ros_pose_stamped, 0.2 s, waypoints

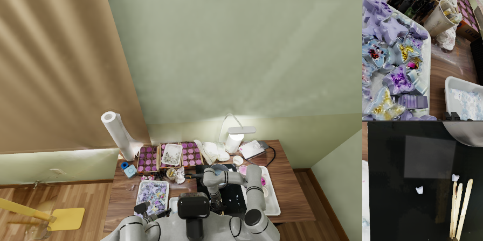R 130 -177 109, -34 -24 -91, 10 -97 22, 1. L 169 134 55, 43 -54 -72, 0 -80 60, 5. Camera -88 34 1276, 63 0 -78, -4 -100 -3
right_pose: {position: {x: 0.1298, y: -0.1768, z: 0.1094}, orientation: {x: 0.976, y: 0.030, z: -0.179, w: 0.119}}
right_gripper: {position: 0.0012}
left_pose: {position: {x: 0.1688, y: 0.1344, z: 0.0546}, orientation: {x: 0.925, y: 0.070, z: 0.209, w: 0.309}}
left_gripper: {position: 0.0055}

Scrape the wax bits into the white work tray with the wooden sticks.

right_pose: {position: {x: 0.1406, y: -0.2122, z: 0.1101}, orientation: {x: 0.976, y: 0.034, z: -0.177, w: 0.121}}
right_gripper: {position: 0.0000}
left_pose: {position: {x: 0.1687, y: 0.1341, z: 0.0547}, orientation: {x: 0.925, y: 0.070, z: 0.209, w: 0.309}}
left_gripper: {position: 0.0000}
